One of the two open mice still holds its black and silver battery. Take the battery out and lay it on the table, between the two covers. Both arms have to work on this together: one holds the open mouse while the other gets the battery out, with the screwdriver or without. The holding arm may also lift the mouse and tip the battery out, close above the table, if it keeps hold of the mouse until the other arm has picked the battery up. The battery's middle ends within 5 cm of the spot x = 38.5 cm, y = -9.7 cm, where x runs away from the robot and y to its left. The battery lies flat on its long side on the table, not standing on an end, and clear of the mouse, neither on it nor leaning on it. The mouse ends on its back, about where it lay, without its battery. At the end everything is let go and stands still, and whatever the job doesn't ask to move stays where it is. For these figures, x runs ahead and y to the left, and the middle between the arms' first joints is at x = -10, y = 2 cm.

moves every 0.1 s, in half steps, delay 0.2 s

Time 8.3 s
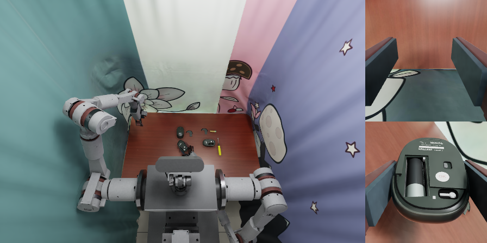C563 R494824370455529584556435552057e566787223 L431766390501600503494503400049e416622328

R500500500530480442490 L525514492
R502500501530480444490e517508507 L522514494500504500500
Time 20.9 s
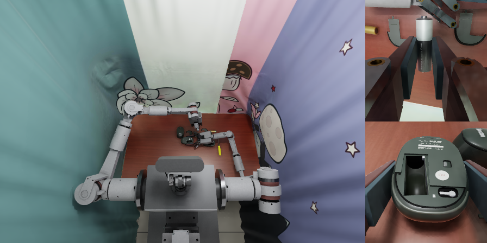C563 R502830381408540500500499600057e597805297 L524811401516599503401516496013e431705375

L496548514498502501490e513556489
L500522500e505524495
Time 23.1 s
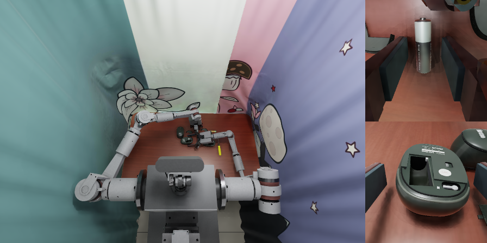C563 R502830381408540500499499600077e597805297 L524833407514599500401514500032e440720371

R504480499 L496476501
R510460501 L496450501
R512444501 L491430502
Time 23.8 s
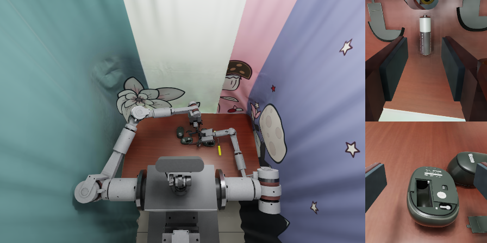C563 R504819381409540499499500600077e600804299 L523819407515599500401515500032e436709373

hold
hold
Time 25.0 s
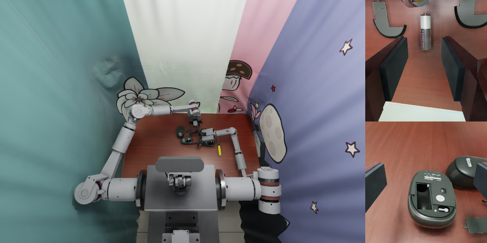C563 R504818381408540499499500600077e600804299 L522817407515599501401515500032e436705373

hold
hold
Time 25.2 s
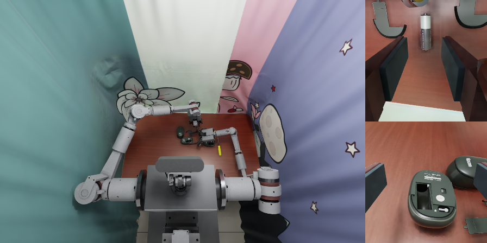C563 R504818381408540499499500600077e600804299 L522817407515599501401515500032e436705373

done
